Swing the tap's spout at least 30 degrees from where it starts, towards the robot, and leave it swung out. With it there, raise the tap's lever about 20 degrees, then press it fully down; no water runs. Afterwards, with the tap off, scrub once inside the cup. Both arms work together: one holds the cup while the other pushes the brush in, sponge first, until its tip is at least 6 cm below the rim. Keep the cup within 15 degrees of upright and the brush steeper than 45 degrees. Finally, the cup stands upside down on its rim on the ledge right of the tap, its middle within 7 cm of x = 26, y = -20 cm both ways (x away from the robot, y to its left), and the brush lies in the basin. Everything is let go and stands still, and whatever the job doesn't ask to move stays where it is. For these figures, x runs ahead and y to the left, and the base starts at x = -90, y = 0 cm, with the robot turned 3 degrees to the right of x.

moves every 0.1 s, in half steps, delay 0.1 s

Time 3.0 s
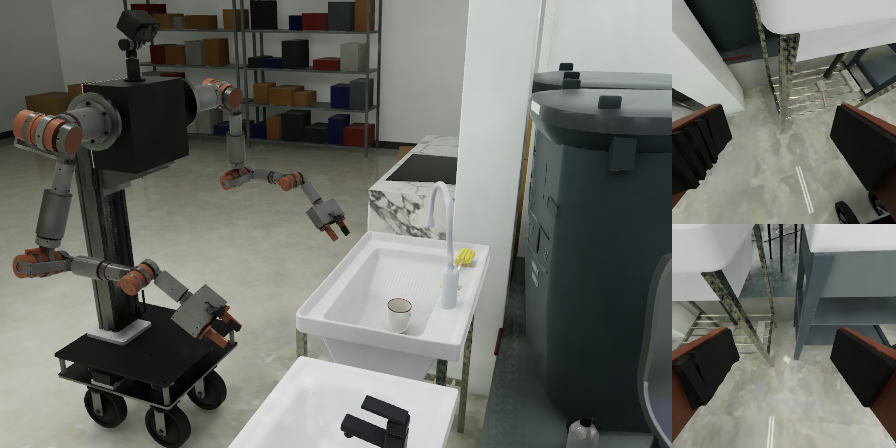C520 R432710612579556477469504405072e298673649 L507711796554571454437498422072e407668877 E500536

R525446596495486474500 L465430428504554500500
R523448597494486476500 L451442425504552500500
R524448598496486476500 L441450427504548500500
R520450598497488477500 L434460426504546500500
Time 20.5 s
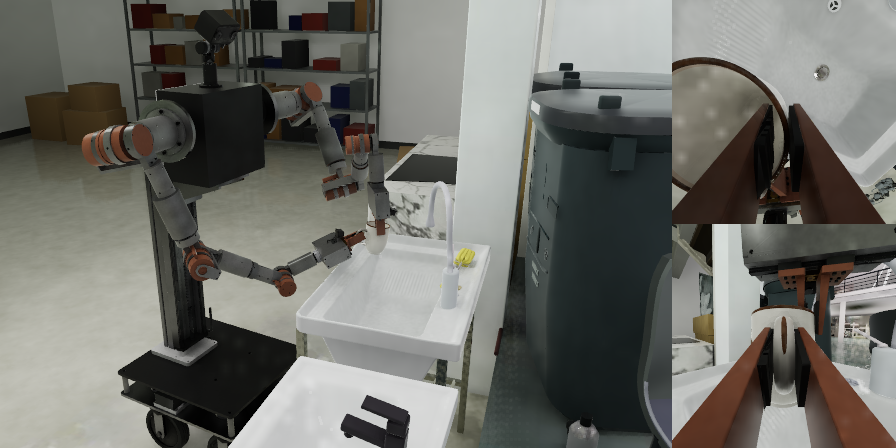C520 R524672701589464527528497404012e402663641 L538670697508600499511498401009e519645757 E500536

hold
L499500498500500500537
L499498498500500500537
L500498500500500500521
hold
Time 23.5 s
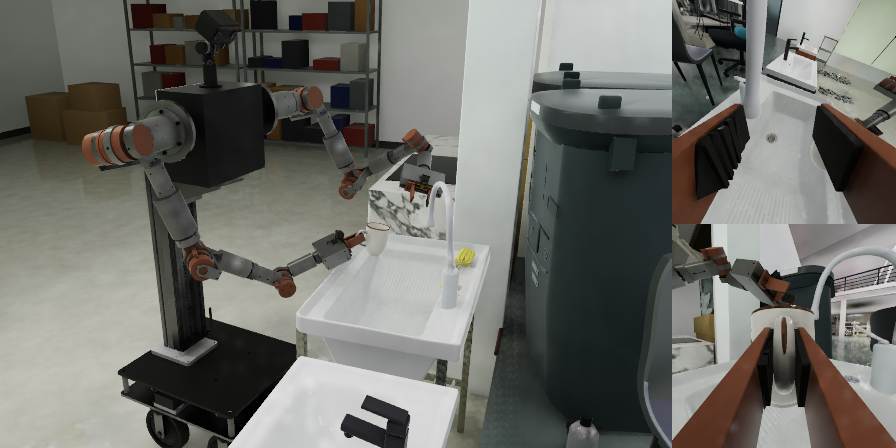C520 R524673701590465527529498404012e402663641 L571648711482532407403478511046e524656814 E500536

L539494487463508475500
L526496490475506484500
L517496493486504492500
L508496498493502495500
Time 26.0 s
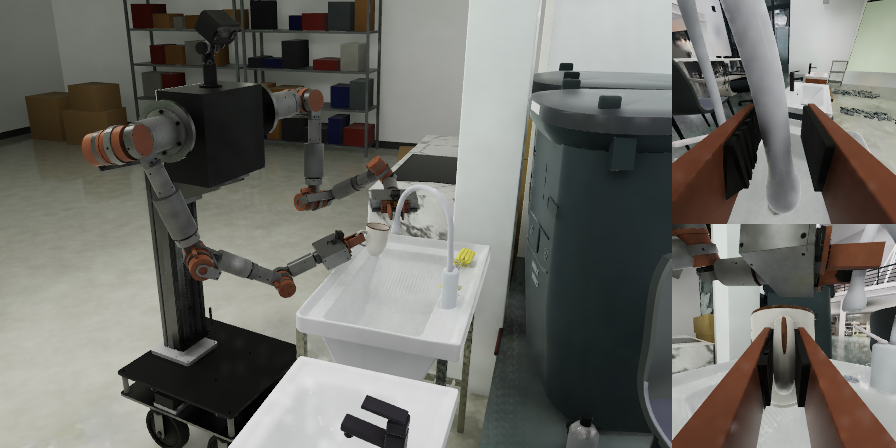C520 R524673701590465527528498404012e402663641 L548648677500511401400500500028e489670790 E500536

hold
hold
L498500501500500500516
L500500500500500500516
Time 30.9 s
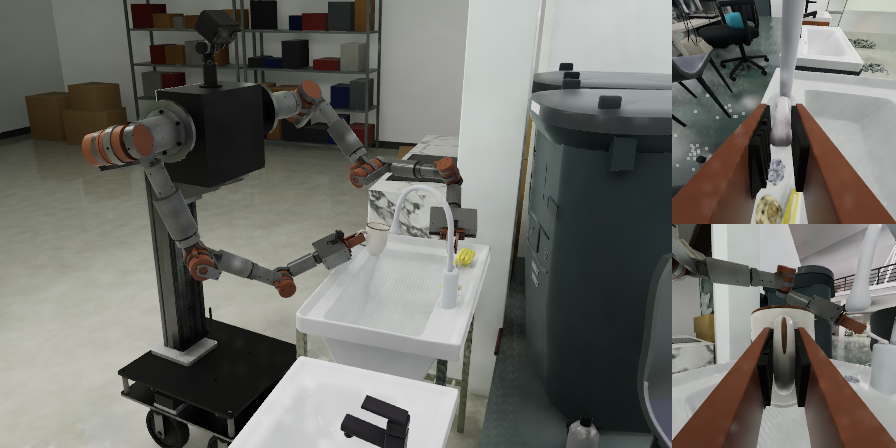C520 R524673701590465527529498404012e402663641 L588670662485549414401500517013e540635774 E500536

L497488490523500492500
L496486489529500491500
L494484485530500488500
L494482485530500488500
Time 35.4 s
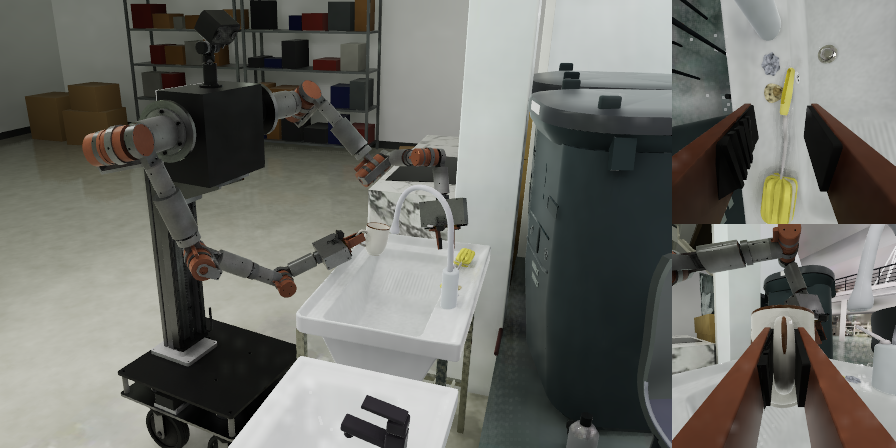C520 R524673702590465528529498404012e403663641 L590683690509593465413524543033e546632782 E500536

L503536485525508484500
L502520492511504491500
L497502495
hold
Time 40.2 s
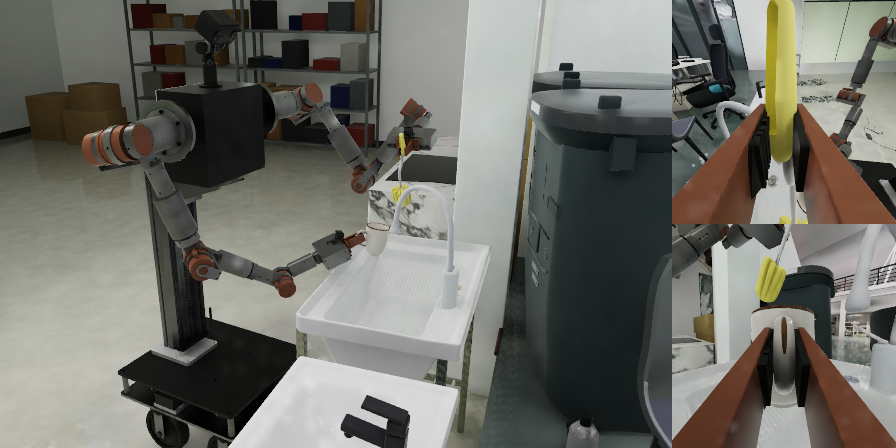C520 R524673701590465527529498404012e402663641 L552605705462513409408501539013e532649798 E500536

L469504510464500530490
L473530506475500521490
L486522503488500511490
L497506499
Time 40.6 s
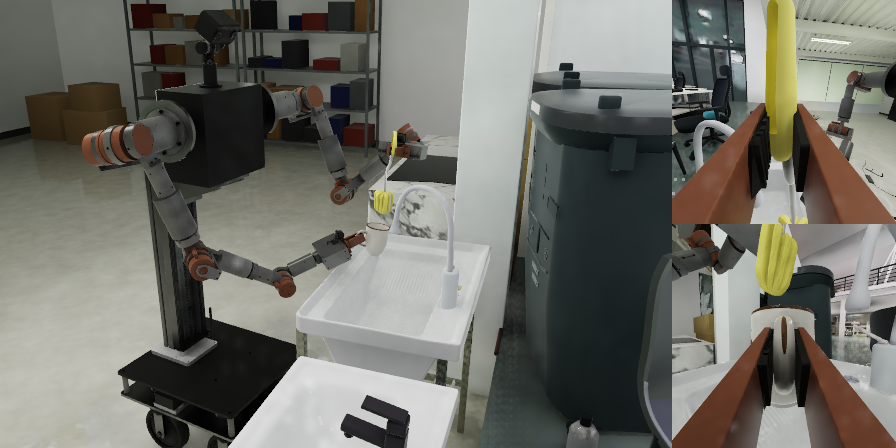C520 R524673701590465527529498404012e402663641 L546606707462483409409493540013e515661794 E500536

hold
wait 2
L503508496
L504518491
L505532488
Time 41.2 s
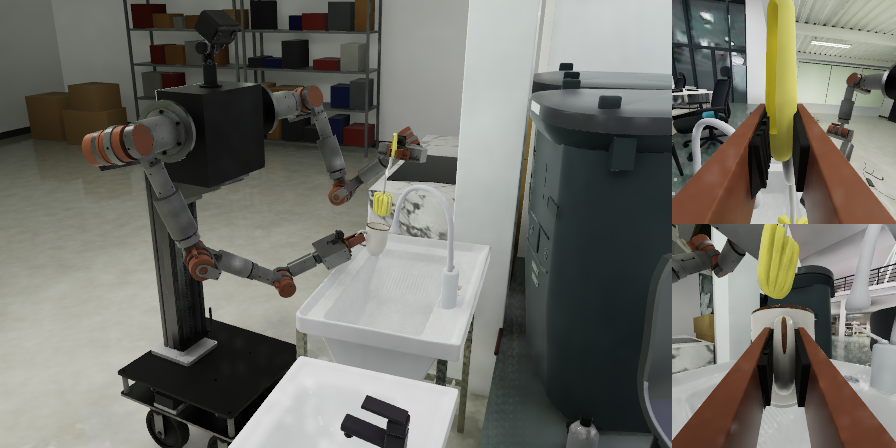C520 R524673701590465527529498404012e402663641 L546607707462482409409493540013e513662794 E500536

L506540485
L501544490
L495544496
L494550497
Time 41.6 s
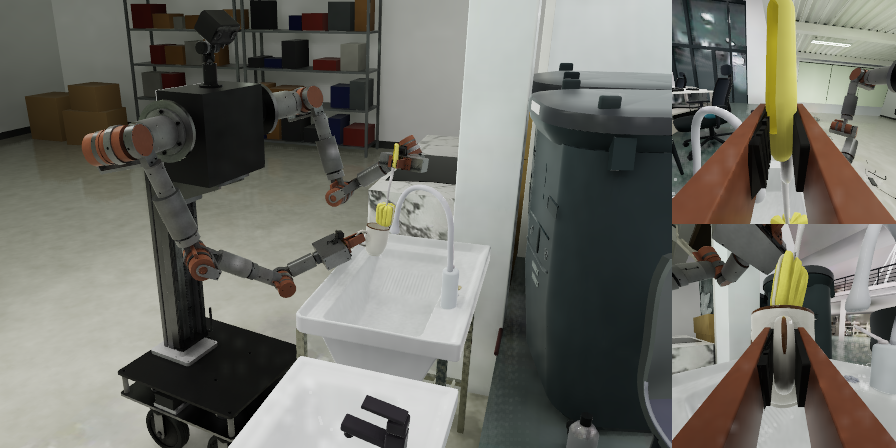C520 R524673701590465527529498404012e402663641 L547616705462482409408493540013e510664793 E500536

L494554497
L494558497
L494560497
L494544497
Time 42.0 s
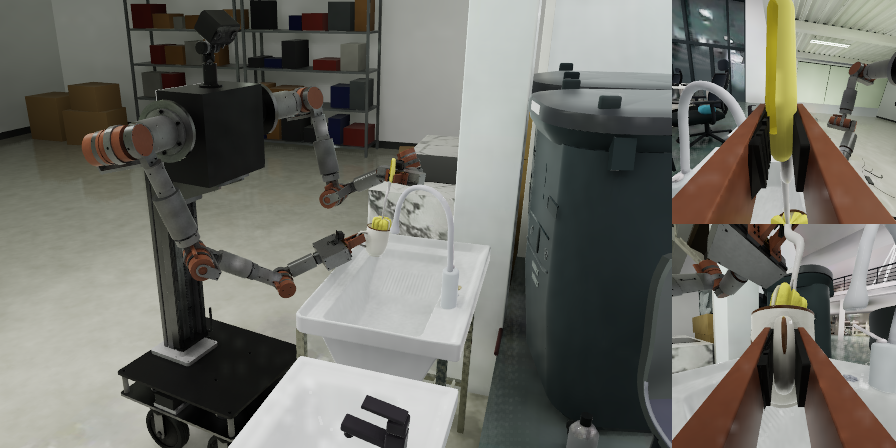C520 R524674700590465527528499404012e402663641 L545628703461481410409491541013e505666794 E500536

L495530498
L497514499
hold
hold
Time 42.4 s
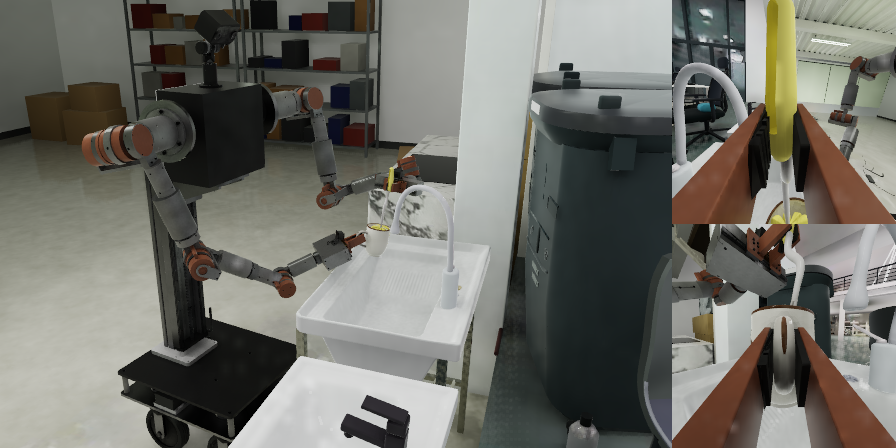C520 R524674700590465527528498404012e402663641 L544633703461481410409491541013e502667794 E500536

hold
L503488501
L505476502
L508446502
L509420504
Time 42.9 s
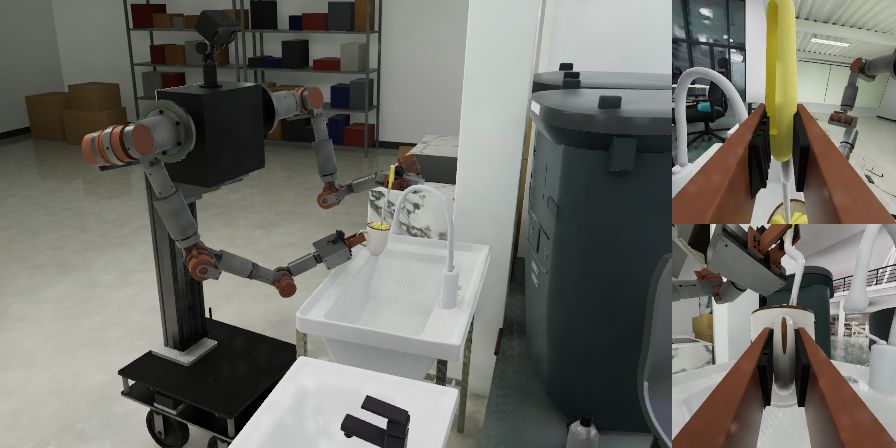C520 R524673700590465527528498404012e403662641 L545629703461481410409490541013e504666794 E500536

L510404506
L513396507
R494498490501500502490 L542424522503492505490
R488496479502500503490 L571456536507484512490
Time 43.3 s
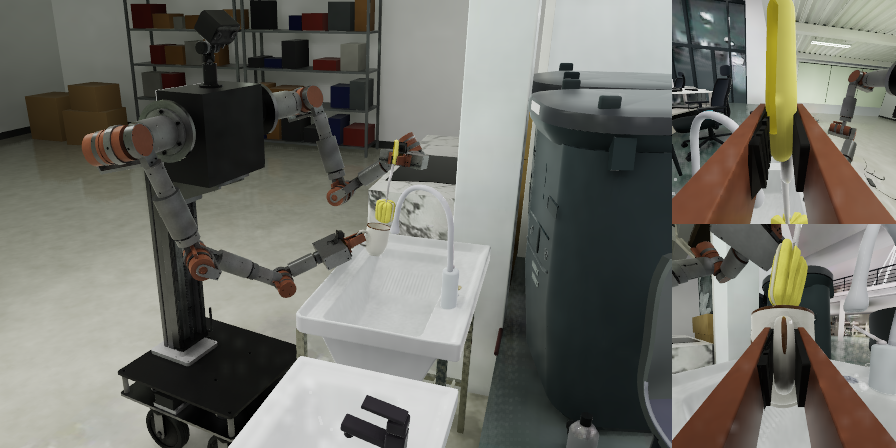C520 R524673701590465527528498404012e401663640 L549610705463482409408492539013e512662794 E500536

R474496453504502507490 L588484547509476520490
R462496428507506512490 L598500552511470524490
R451494408512506516490 L593532544514466529490
R448494399516506516490e408526430 L581556530515462531490
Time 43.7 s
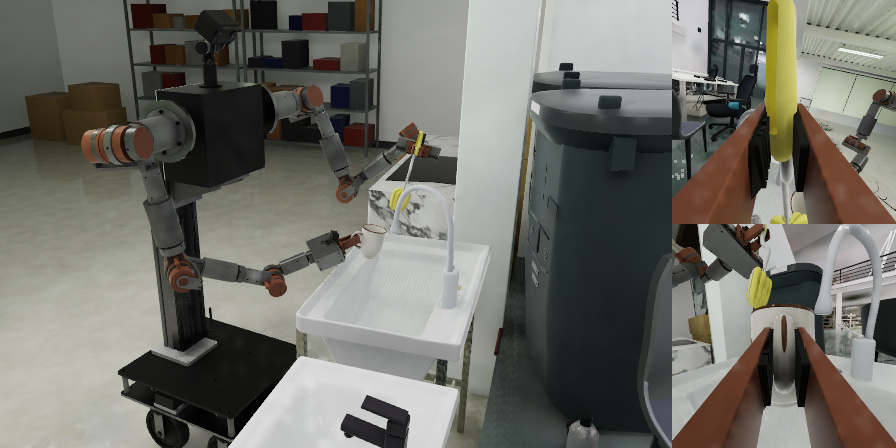C520 R518671689593471523526505404012e389669632 L568608715484485402405476519013e515661799 E500536

R463504401534506520490e428514449 L568584519517458534490
R480502411554504522490 L559602511516454537490
R491506415567504525490 L552608507516454537490
R501506417574504525490 L550608507517456539490
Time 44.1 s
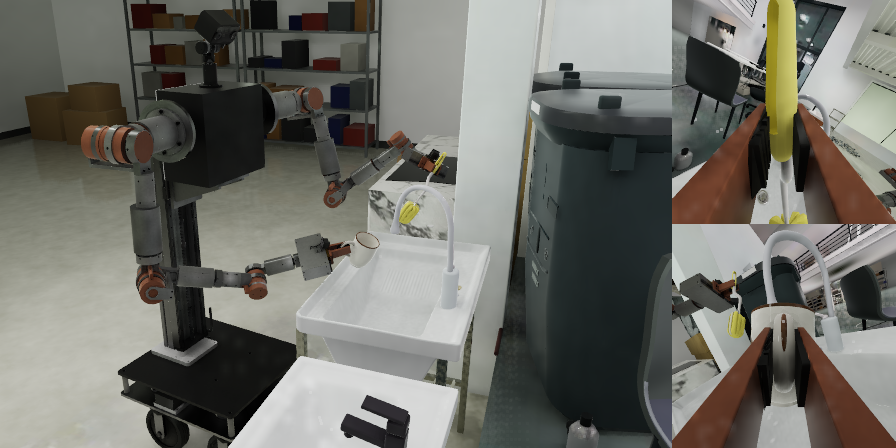C520 R512671669597480512519539410012e374672622 L584626719521498402414452483013e503667799 E500536

R507508423575504522490 L538610502517456539490
R509508426575504520490 L523606501516454537490e416508419
R516506438576506517490 L508606498517454539490
R523506451576510512490 L496604493515454540490
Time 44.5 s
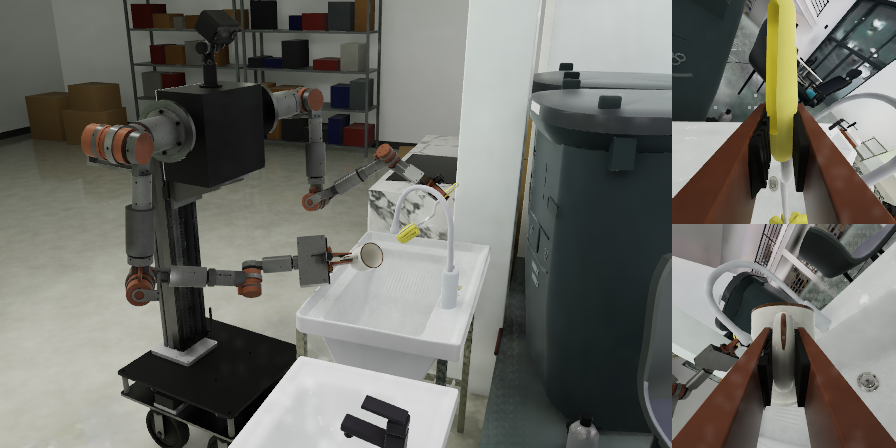C520 R514673652600494501506585448012e369672623 L592651721551522417443436448013e486669787 E500536

R531508462578514509490 L492606493514452538490e413476407
R539508471577516507490 L490604490514454538490e442494475
R542508476579516506490 L488608491517454539490
R542506476581516505490 L487608493518456536490
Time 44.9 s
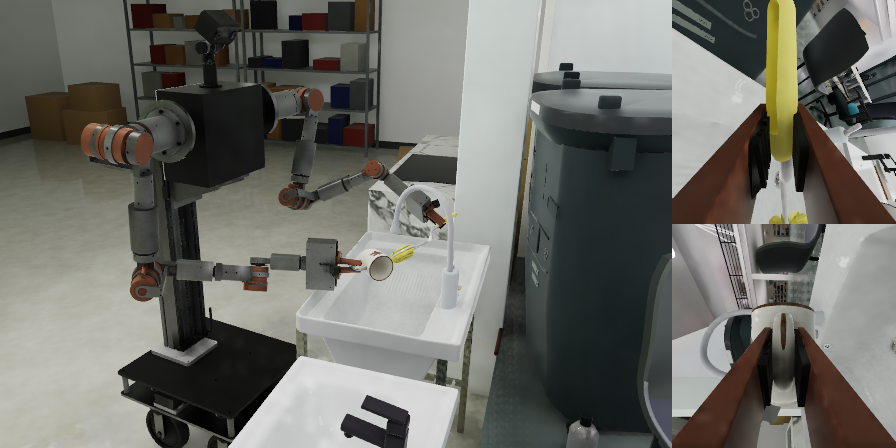C520 R521675643599504490497600505012e373671633 L592674720567548444487434426013e471667772 E500536

R542506476578516504490 L479606487516458532490e507504508
R542508476580516503490 L471606482515460531490e517502502
R543512474578516504490 L461606476512466530490
R546512472574518504490e562446594 L457606476513466527490
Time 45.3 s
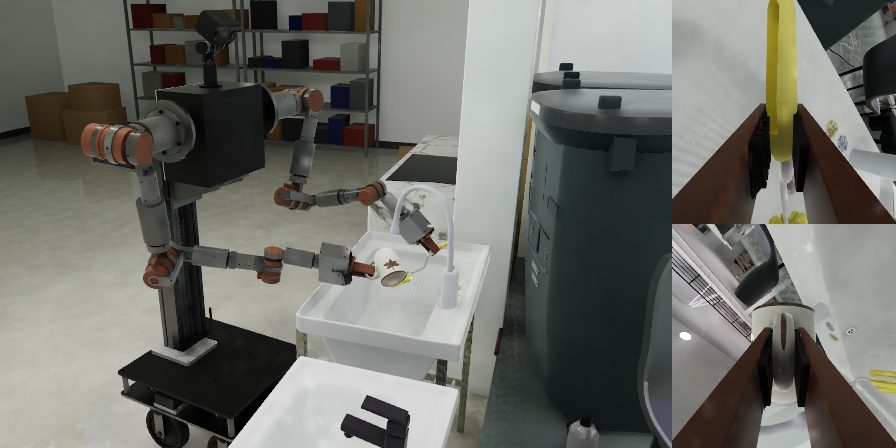C520 R530678638597516484497579561012e381666649 L586698718565571473528445421013e472667771 E500536

R553520468570522502490 L456606474513466527490e533488481
R562524467561518502490 L458602475512468525490e544484475
R570526465556516501490e580486467 L480574484508480514490
R575530462550518499490 L492554493503492505490
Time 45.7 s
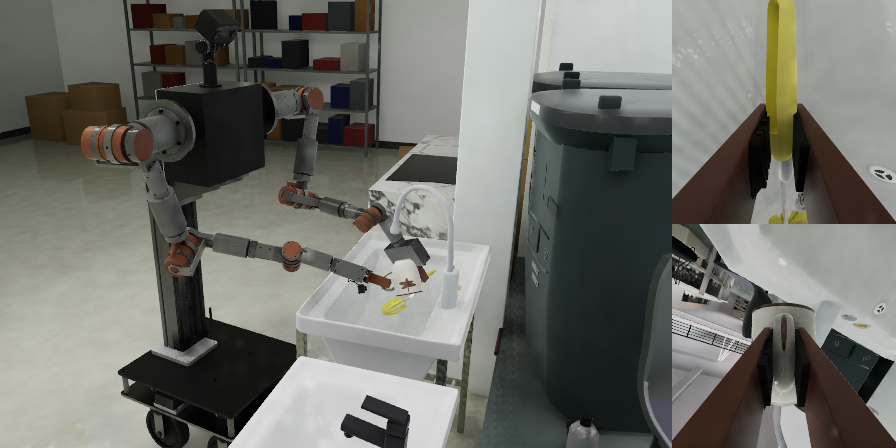C520 R541684631594527480509538592012e396660656 L577721713554584495555460427013e478664767 E500536

R570528458544520501490 L496540497e531508526
R566524463540518498490e575484442 L498530501e537512537
R545518474529512498490e548496434 L501514502
R530506481512504500490 L501504502
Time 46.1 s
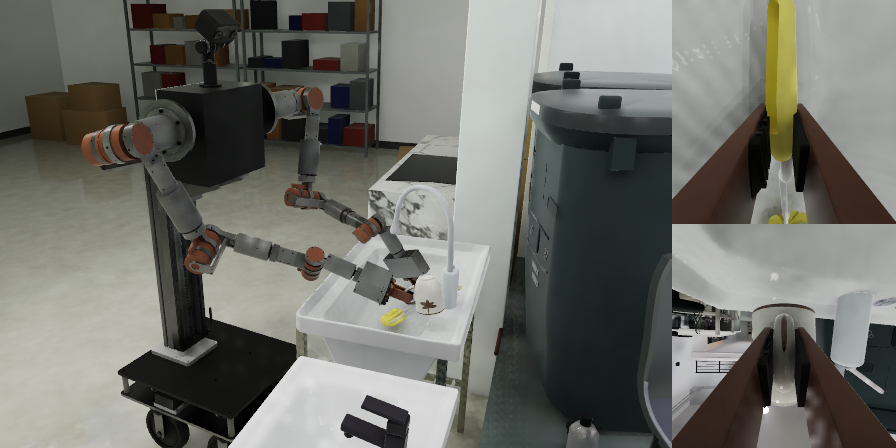C520 R555691624591534477522506597012e412655649 L576729713553585497557462427013e483665770 E500536

R515502489507502501490 Le519504517
R505498497e503502485 Le516504516
Re498504485
R501496502
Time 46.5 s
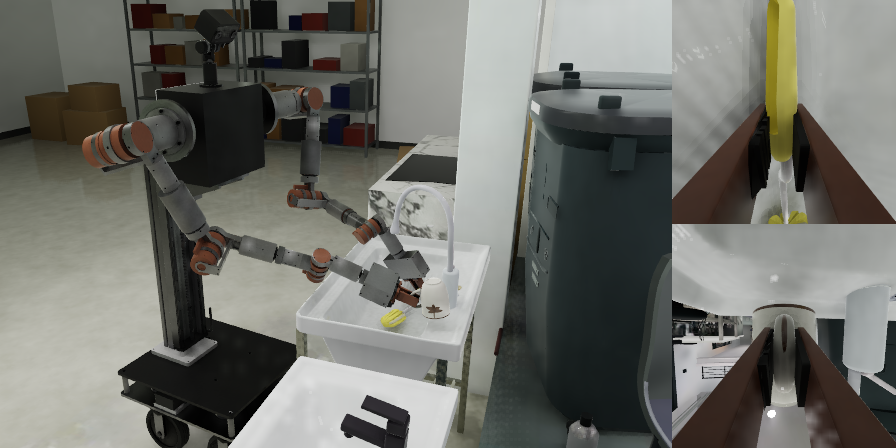C520 R558692623591535477524501597012e415655645 L577729713553585497557462427013e486666772 E500536

hold
hold
hold
hold
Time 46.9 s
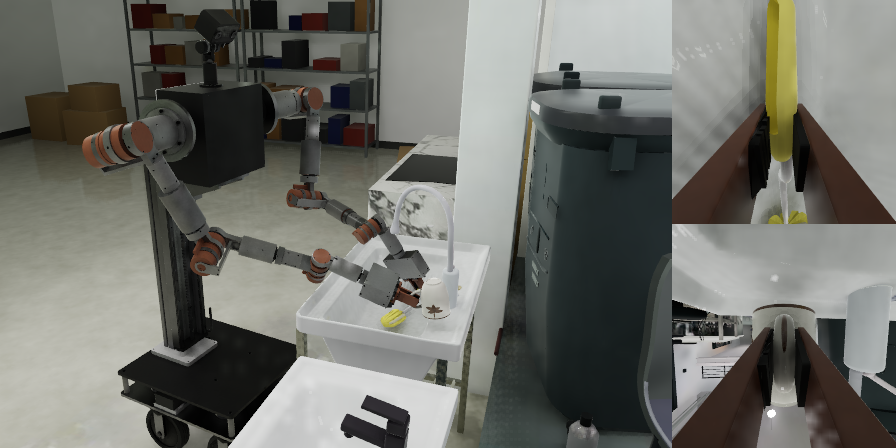C520 R558692622591535477524501597012e415655644 L577729713553585497557462428013e485666772 E500536

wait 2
R502508495 L500498500498500501522
R501520490498502501490 L500498500498500501522
R502532483 L500500500500500500510e527504524
R505540476497502502490e516502431 Le535504531
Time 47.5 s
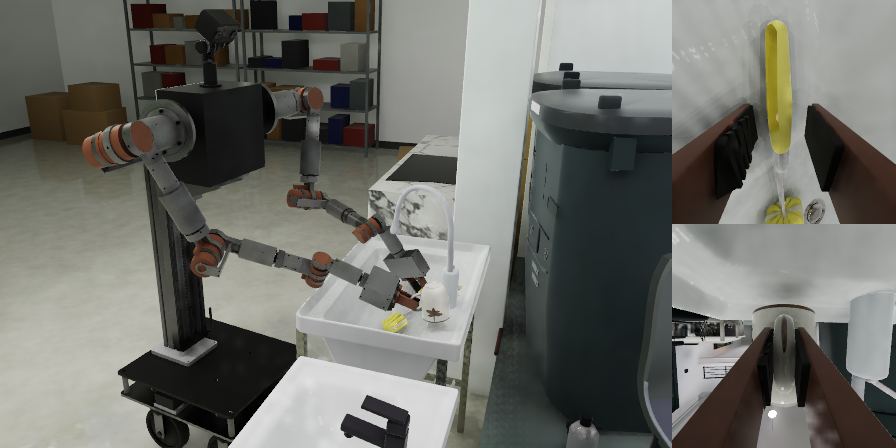C520 R558695622591535477525501597012e416656640 L577728712553584496557461428034e486666772 E500536

R505536481
R505522493
R504518495 Le524500519
R503516498 Le531500522
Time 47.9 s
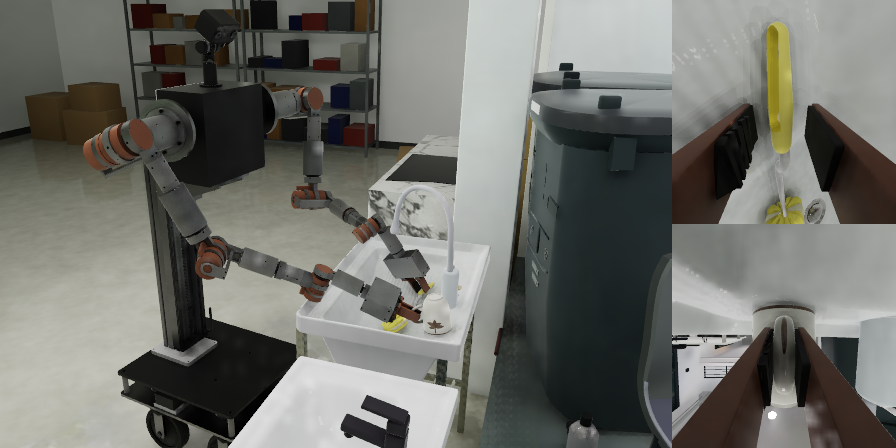C520 R559702619590536475526502597012e419656629 L577728712553584496557461428034e490666776 E500536

R502508499
hold
hold
hold
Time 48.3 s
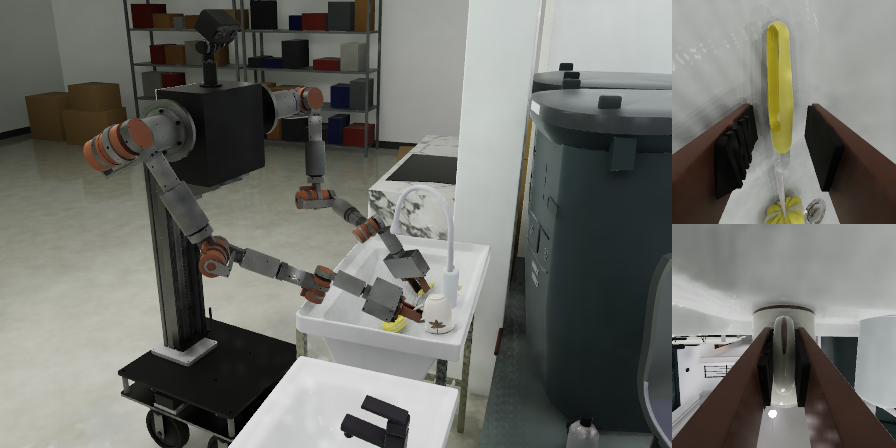C520 R560702619591535476525502597012e420655627 L577728712554584496557461428034e493667779 E500536

R500502500500500500526
R500500500500500500526
R500498500500502500513
hold
hold
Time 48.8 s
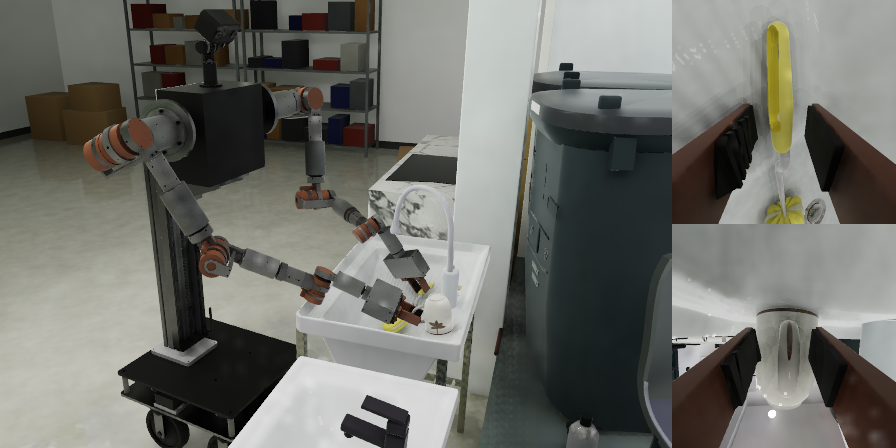C520 R560703618590535475526503597038e420655627 L577728712554584496557461428034e493667779 E500536

hold
R490496503 L494490501
R481492504 L489482501
R465486511 L478466501
R449480515 L468450500e503504517
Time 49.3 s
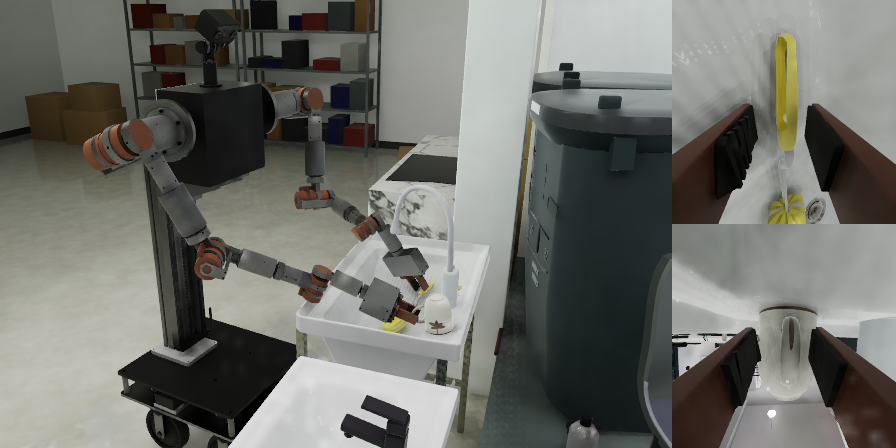C520 R557701619590535475526504597038e416657631 L575726714553585497558461428034e493667779 E500536

R440468515 L467434498e510502517
R440452515 L469422499
R449444519e443520509 L472426499
R452452517e450532455 L473432497
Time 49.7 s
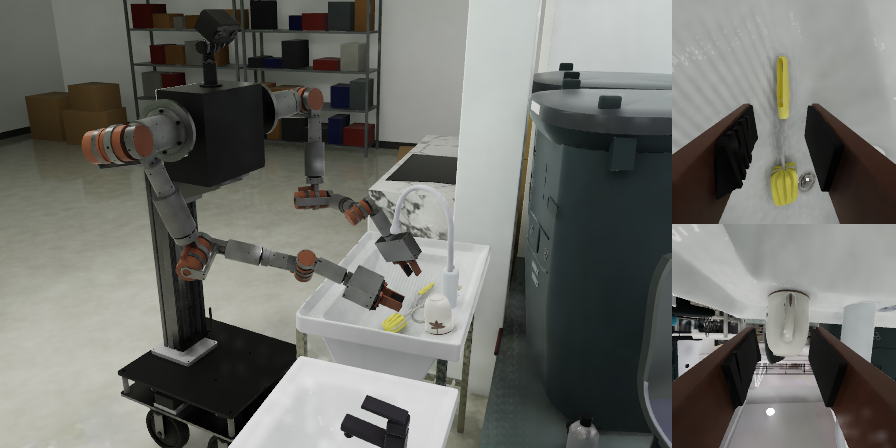C520 R546692622590535474526503596038e404661646 L568712714553585497558462428034e493668781 E500536

R469466515 L481454499e522496506
R483478507 L489474497e532496512
R492490502e494506478 L496484497
Re498504480 L499494498
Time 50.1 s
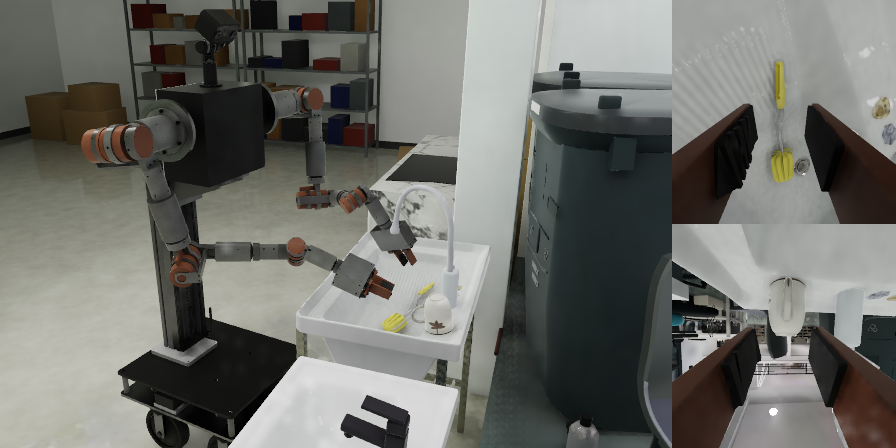C520 R540685624590535474527502596038e397664641 L565703714553585497558462428034e494667781 E500536

hold
hold
hold
hold
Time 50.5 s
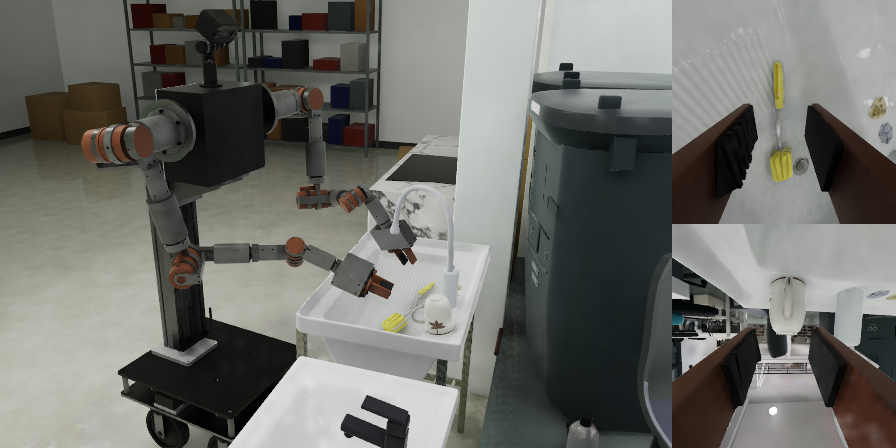C520 R539685623590535474527502596038e397665639 L565703714553585497558461428034e495667781 E500536

hold
hold
hold
hold
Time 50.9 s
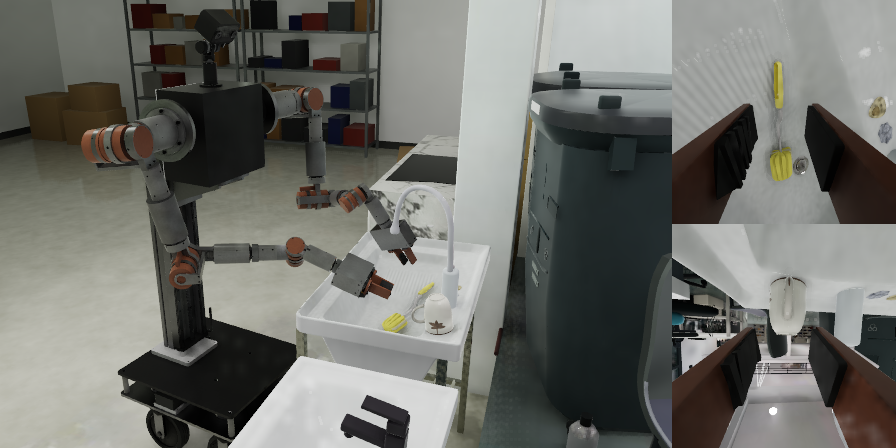C520 R539685623590535474527503596038e397665639 L565703714553585497558461428034e495667781 E500536

hold
hold
hold
hold
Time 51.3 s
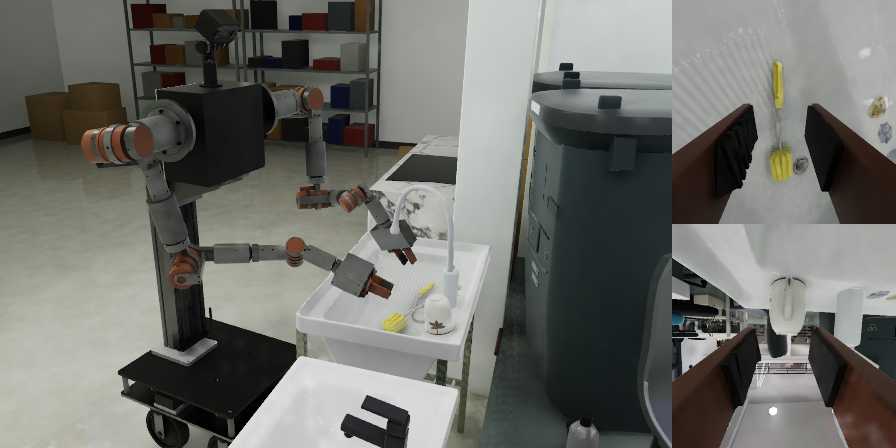C520 R539685623590535474527503596038e397665639 L565703713553585497558461428034e495667781 E500536

hold
hold
hold
hold
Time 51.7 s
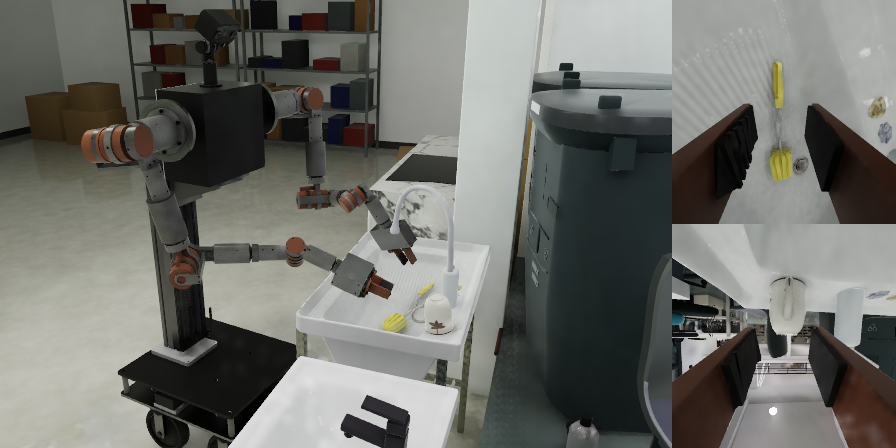C520 R539685623590535474527503596038e397665639 L565703713553585497558461428034e495667781 E500536

done
